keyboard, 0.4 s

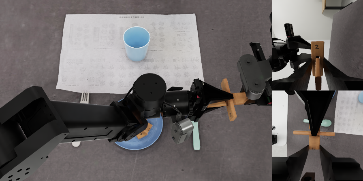R 248 553 267, -20 98 -3, -10 1 100, 27. L 200 562 264, 100 0 8, 0 100 0, 27. Camera 712, 1 89 45, 100 -1 0

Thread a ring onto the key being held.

R> x27 L> d1 k1 x27
